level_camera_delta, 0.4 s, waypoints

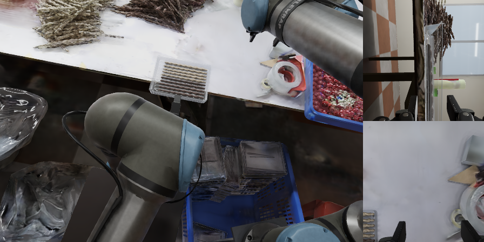R 315 574 576, 3 98 17, 99 0 -16, 70. L 62 736 437, 16 0 99, 0 -100 0, 39. Camera 745, 9 89 44, 99 -10 0

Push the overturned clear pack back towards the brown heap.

R500500500500500500499 L502480493472500504501
